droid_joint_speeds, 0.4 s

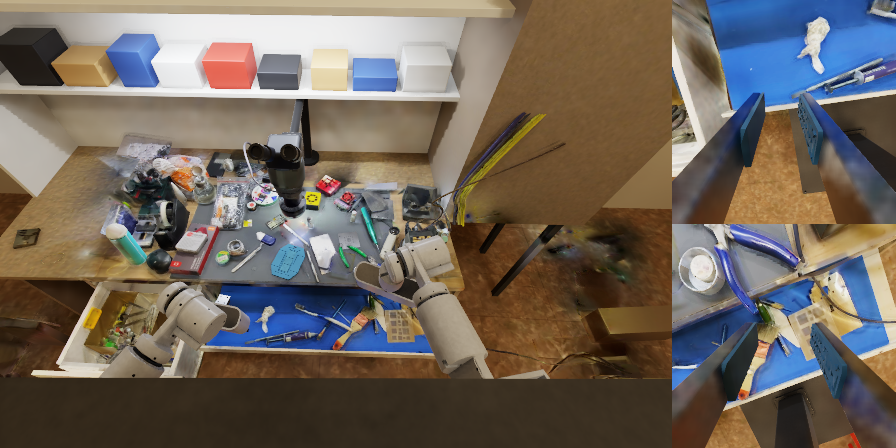R joints -78 115 83 -70 -33 72 40, 439 -137 72, 27 -10 -96, -40 -92 -1, 42. L joints -85 -97 125 -99 15 88 -22, 362 284 52, 20 0 -98, -18 -98 -3, 26. Torso joints 368. Base. Camera 60 1 882, 61 0 -79, 0 -100 0

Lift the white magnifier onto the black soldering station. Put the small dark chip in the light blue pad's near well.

[0.00, 0.00, 0.00, 0.00, 0.00, 0.00, 0.00, 0.57, 0.00, 0.00, 0.00, 0.00, 0.00, 0.00, 0.00, 0.71, 0.000, 0.050, -0.008, 0.000]
